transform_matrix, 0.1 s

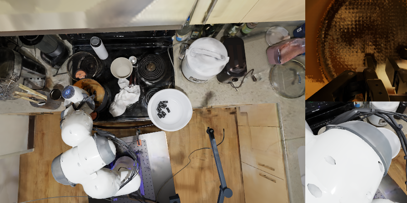R 495 149 44, 2 0 -100, 94 -35 2, 23. Camera 261 -240 1250, 12 -2 -99, -19 -98 0
matrix: 0.348 0.937 0.021 0.495 0.938 -0.348 -0.001 0.149 0.006 0.020 -1.000 0.044; gripper: 0.023

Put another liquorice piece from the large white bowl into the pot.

matrix: 0.341 0.940 0.005 0.488 0.940 -0.341 -0.002 0.148 0.000 0.005 -1.000 0.129
